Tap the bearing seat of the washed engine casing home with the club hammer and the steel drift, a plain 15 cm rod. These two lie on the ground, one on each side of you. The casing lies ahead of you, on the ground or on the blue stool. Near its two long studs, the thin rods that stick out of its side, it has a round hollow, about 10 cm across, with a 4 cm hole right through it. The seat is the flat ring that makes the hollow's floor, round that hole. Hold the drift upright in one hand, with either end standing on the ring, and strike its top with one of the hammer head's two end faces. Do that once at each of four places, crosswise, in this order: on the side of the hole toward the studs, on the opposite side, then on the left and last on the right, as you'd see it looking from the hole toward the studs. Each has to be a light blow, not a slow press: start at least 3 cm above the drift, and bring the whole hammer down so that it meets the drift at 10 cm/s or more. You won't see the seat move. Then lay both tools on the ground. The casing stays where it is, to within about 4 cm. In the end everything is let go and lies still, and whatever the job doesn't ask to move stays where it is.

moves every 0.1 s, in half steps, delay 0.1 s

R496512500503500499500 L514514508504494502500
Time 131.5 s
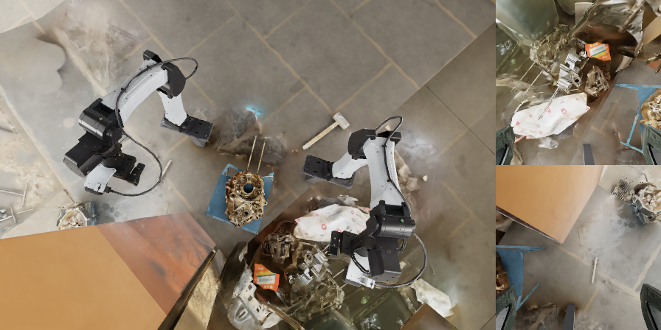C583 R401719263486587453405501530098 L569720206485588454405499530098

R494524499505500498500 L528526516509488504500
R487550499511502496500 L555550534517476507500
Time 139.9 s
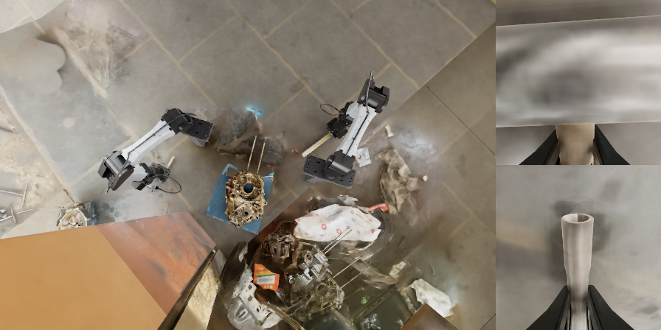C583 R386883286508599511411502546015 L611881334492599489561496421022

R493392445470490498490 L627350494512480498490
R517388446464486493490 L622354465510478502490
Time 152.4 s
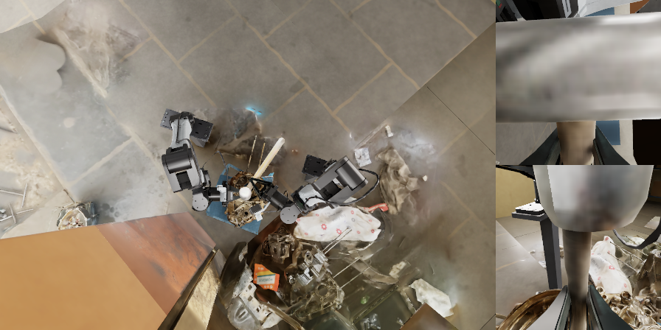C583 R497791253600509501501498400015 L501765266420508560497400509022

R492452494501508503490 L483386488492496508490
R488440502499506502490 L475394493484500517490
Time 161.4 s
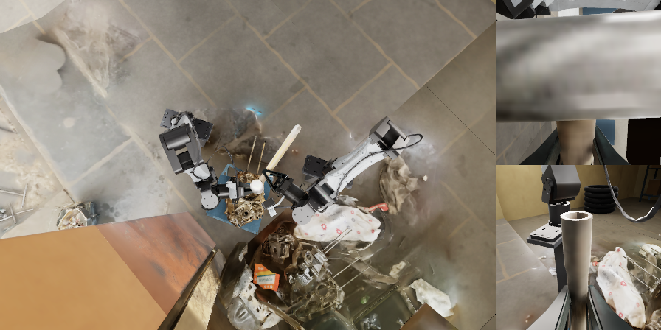C583 R507777258599510508509499400015 L511742271421510560494401509022

R442456484516520503490 L504518571486520503490
R410450472526530505490 L510528604478532506490
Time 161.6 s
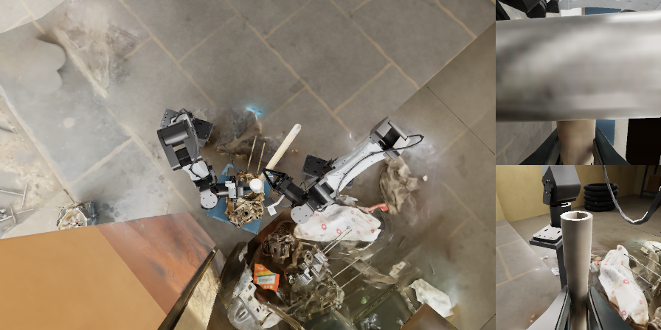C583 R505775258599511507506504400015 L510743273422512561493401510022

R377458467537544505490 L517556632474542500490
R361470469540552504490 L524588641470544494490
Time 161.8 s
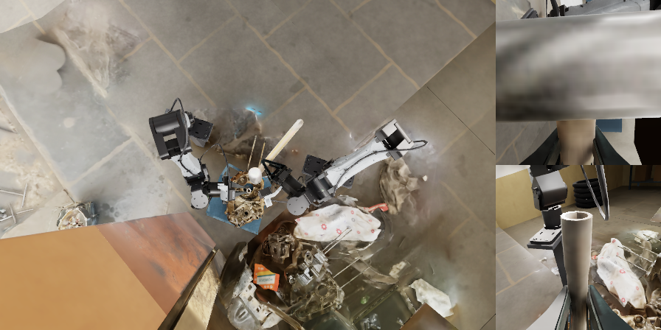C583 R499772257599513501499512401015 L510742280426513566496401515022

R352504475546560505490 L526618637462542486490
R350526479547564507490 L527636629456540481490
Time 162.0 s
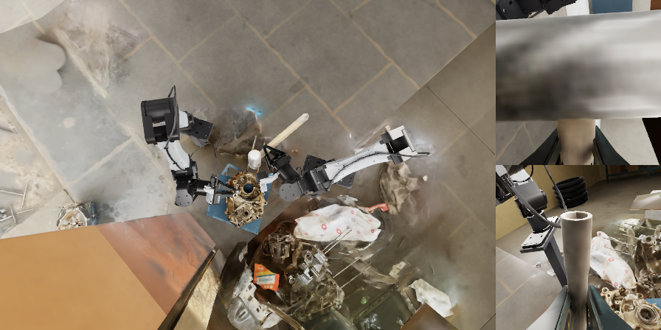C583 R484769254597517483479527406015 L512747295440520577499403524022

R356558486548566510490 L528656617449538476490
R361576488546566513490 L529666609443538475490
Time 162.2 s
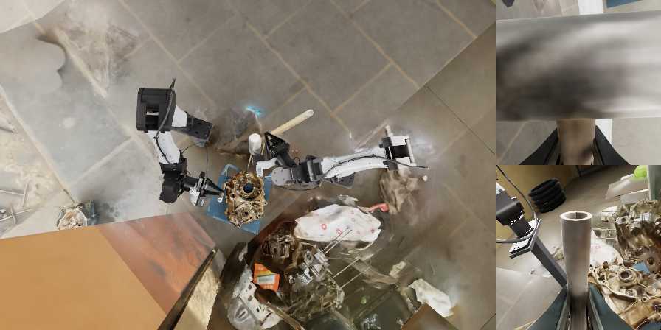C583 R471772253592523468461542418015 L514755307452530582499406534022

R370600498547562518490 L534666602438540478490
R374614505547558522490 L534658597434542482490
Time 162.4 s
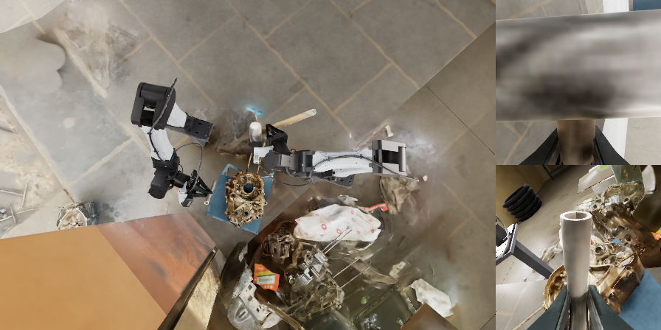C583 R459778252584531455445552434015 L517768318466546582496412547022

R381628514547550527490 L528644592434542491490
R383640524554544527490 L523640588435542498490
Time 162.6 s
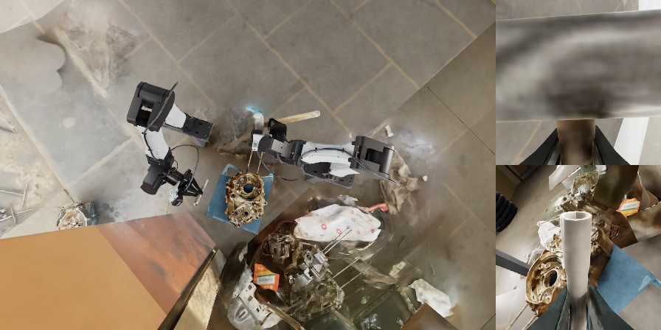C583 R449786253573542447433557452015 L521781327481561577497422562022

R385644533555538530490 L527648579435540500490
R383640530554534532490 L533658571435538500490
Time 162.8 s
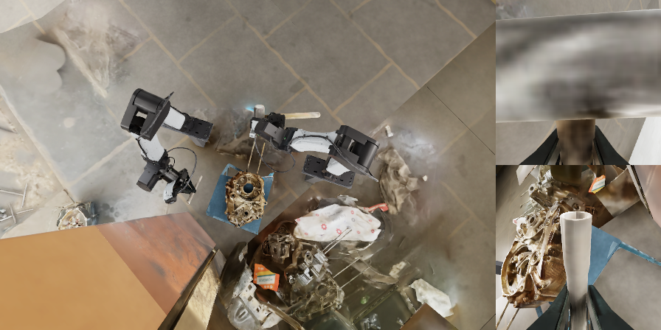C583 R442795255566552446426559467015 L522788334490571570502430571022

R378634526550530535490 L535666554436532503490
R375632531550526535490 L535670541437530505490
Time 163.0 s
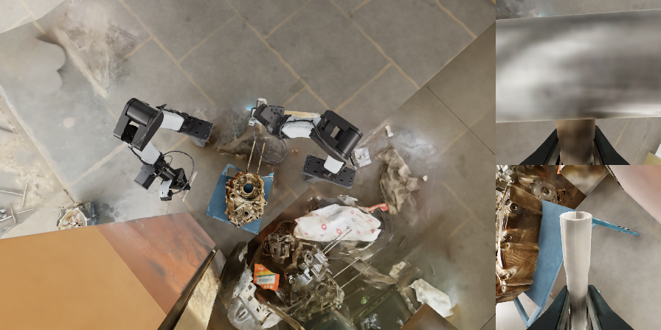C583 R431809259554568450419557490015 L525803344500583556513445582022

R378634541551524533490 L534676523439524506490
R379636548552522531490 L533680510440522509490
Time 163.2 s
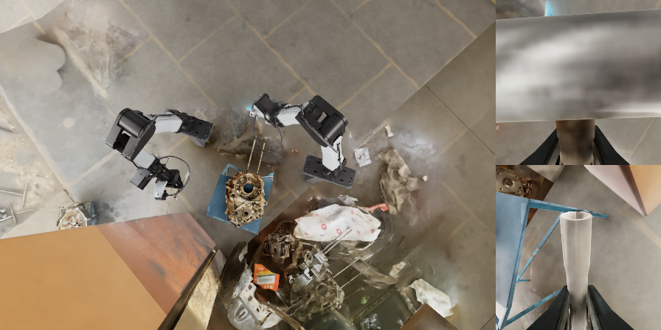C583 R424816261547576455415553501015 L527813349504588547519453586022

R381638553553520529490 L532682492441518510490
R384640557553518529490 L532684481442514512490
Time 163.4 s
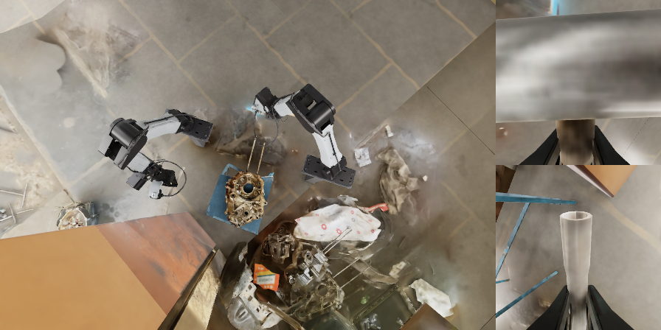C583 R412829265535587465411543518015 L530830355507594532527467590022

R390642559553516529490 L529682467445512516490
R394644563553516529490 L529680458447510516490
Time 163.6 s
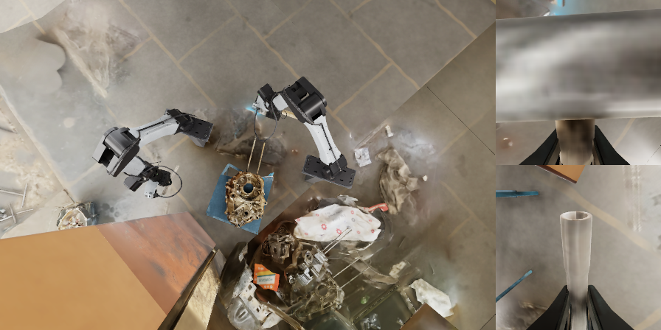C583 R403840268527593475410533528015 L532844358507597522533477592022

R402646567549516528490 L525668448453506517490
R408648567546516529490 L519658441458504517490
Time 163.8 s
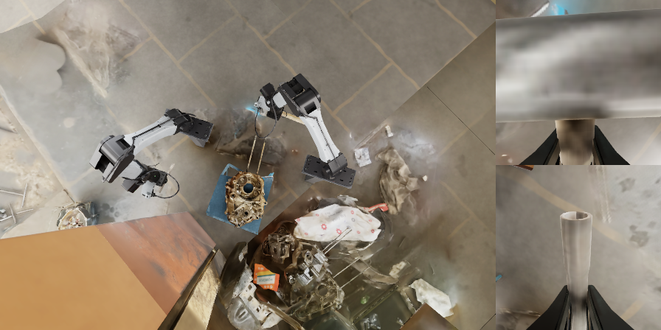C583 R395851272519597486409523535015 L533859360505599515537484592022

R429644563540514524490 L515632435465502515490
R446638555533510521490 L510612432470502515490
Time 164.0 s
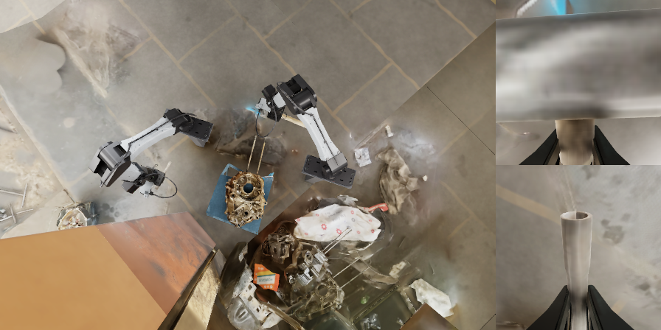C583 R388862276512599497410513541015 L535871360504599510538489592022

R468620543522508514490 L510582432473500512490
R482608536516504509490 L508562436474500510490
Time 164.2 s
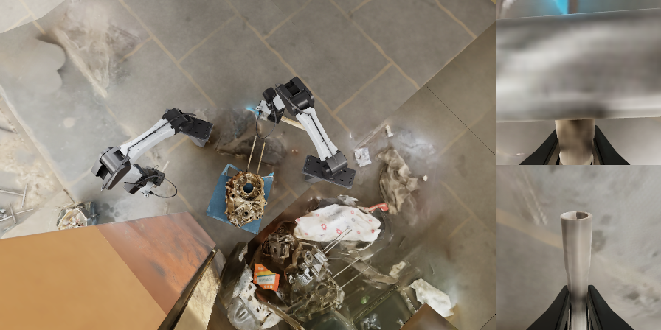C583 R383872278507600503410505543015 L535879360503600509538491592022

R496584529512504503490 L510542437475500509490
R502568525508502501490 L510532437475500509490
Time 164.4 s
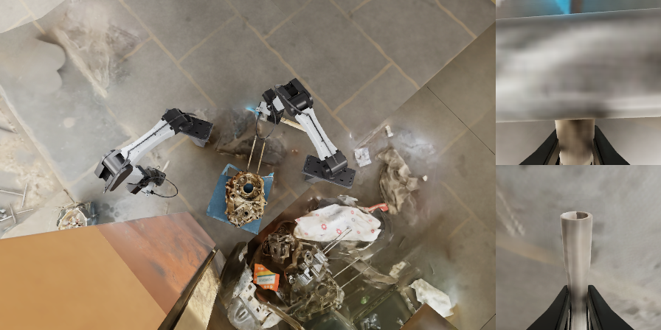C583 R382879279505600506410502544015 L535883360503600509538491592022

R504548521506502501490 L514524432475500509490
R506538522 L516522428473500508490
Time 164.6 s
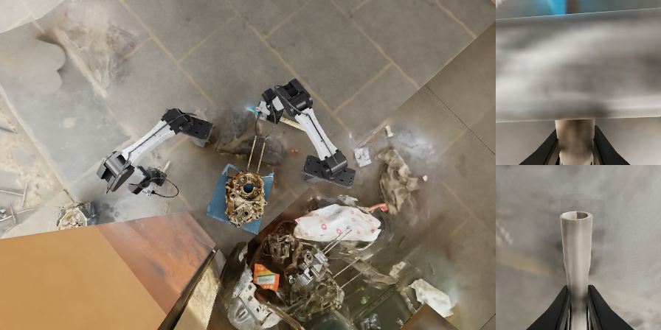C583 R382883279504600506410501544015 L534883361502600509538491592022

R508528521 L517522425473502508490
R508524521 L517522425473502508490
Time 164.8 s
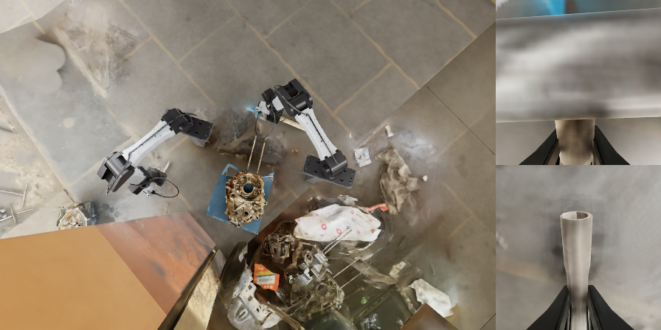C583 R381884279504600507410501544015 L534883362502600509538491592022

R510524522 L517522425473502508490
R510524522 L518520427473500506490
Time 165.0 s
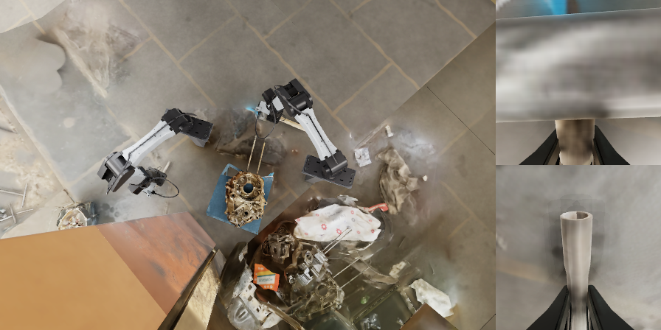C583 R381884279504600507410501544015 L534884361501600508538492592022

R510524522 L513516438479500504490
R510518522 L505510459485500504490
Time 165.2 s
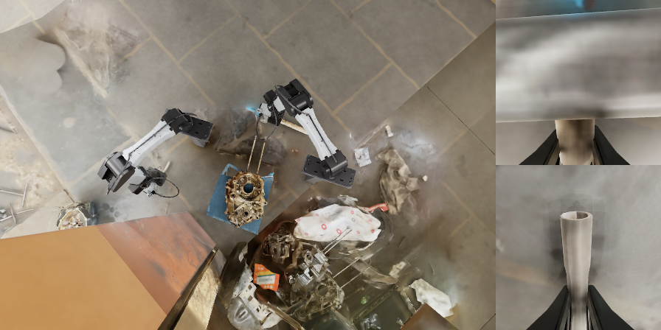C583 R382885280504600507410500544015 L536885357500600503539497592022

R503510512 L496502479491500505490
R497504501 L493496497
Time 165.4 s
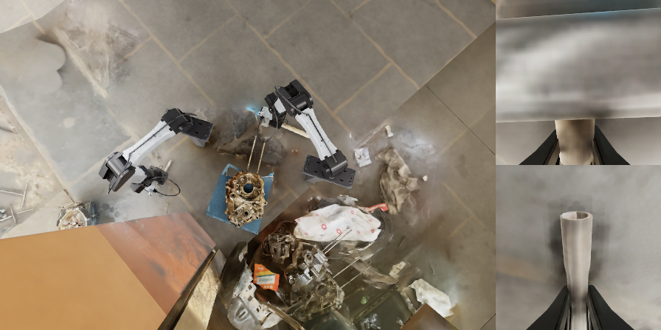C583 R383887282505600508411501545015 L537886353500600499539500592022

R496502498 L492496503
L493496501
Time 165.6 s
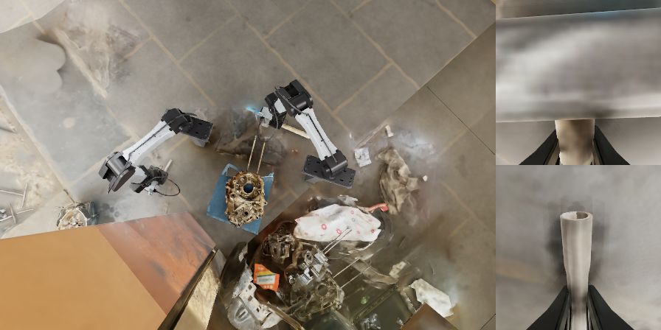C583 R382887282505600509411500545015 L537886353500600499539501592022

R503500503 L493496501
L493496501
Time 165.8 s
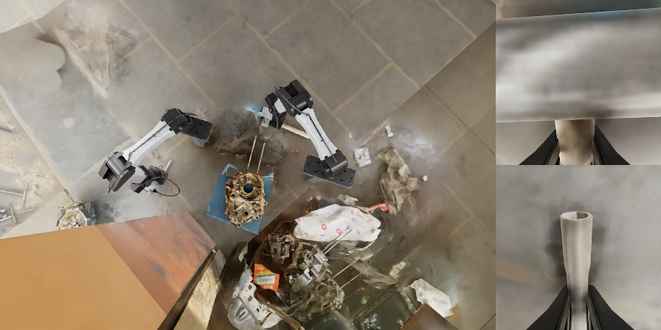C583 R382887282504600508411500545015 L537886353500600499539501592022

L493496501
R504500502 L493496501
L493496501
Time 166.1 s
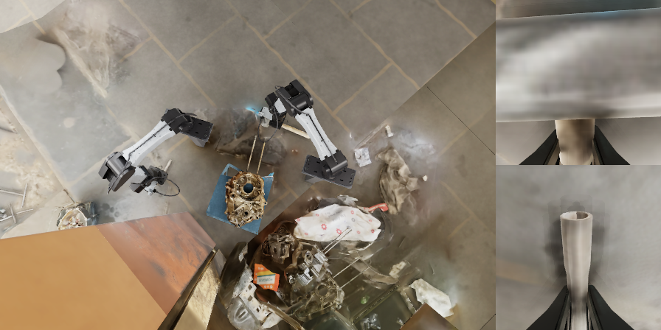C583 R382887282504600508411500545015 L537886353500600498539502592022

R504500502 L493496501
L493496501
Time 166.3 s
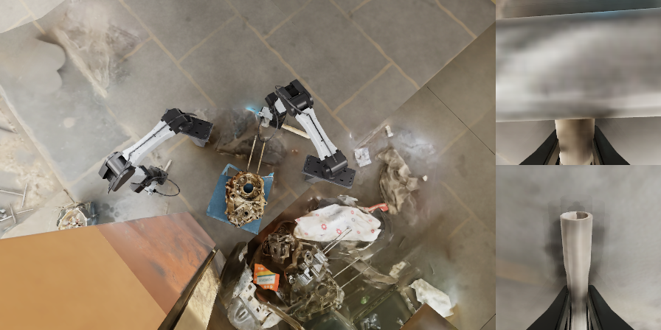C583 R382887282504600508411500545015 L537886352499600498539502592022

L495498502
L497498503
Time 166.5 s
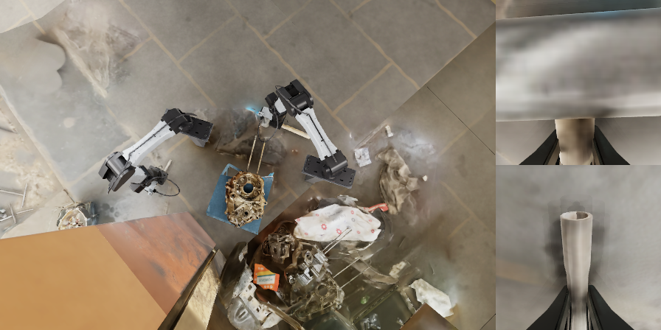C583 R382887282504600508411500545015 L537886352499600497539503592022

L498498504
L500498504
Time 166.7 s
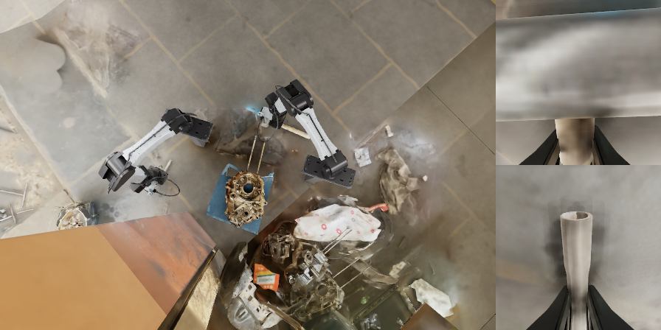C583 R382887282504600508411500545015 L536886352498600497539503592022

L500498504
L500498504
R500500500500500500540 L498498504503500499540
R500500500500500500540 L498496504503500499540
R502498501500500500540 L503496503503500499540
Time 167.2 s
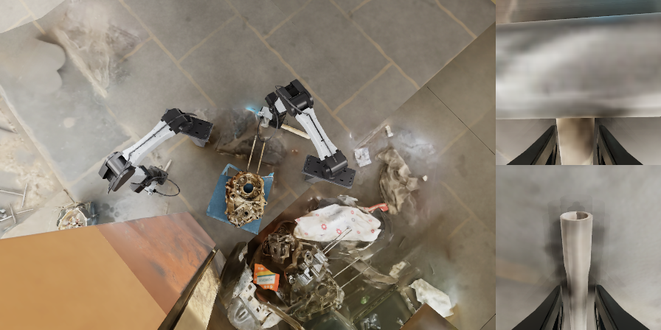C583 R382887282504600508411500545027 L536886352498600497539503592032

R500496500500500500540 L515506491501500494540
R498478499500500500537 L521496481497500492532
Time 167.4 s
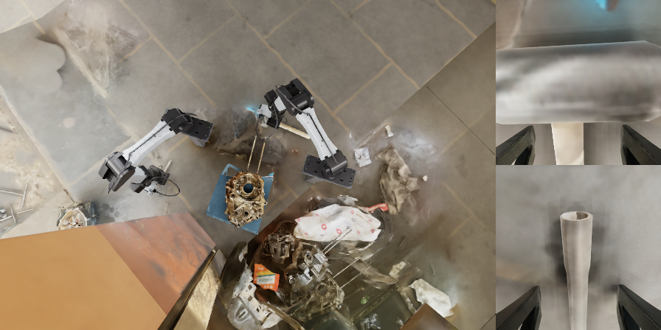C583 R382887282504600508411500545071 L534884355495600499539503592076

R499460497500500500517 L522480479497500492513
R495422496 L520442485499500493500
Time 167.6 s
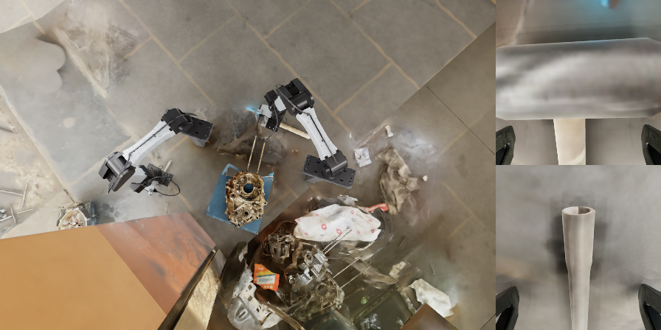C583 R384887283506599510411501545096 L534883354495600498539503592098

R475386476493500506500 L516414489501500494500
R464364467492500509500 L515398491501500494500
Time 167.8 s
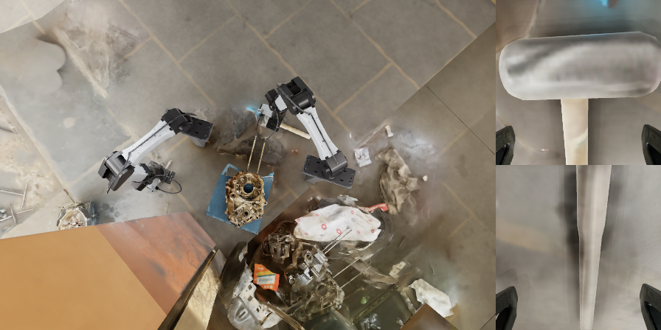C583 R386882286508599512411502545098 L534876354495600498539503592098

R464362467492500509500 L517396492499500493500
R475386476493500506500 L519422486497500492500
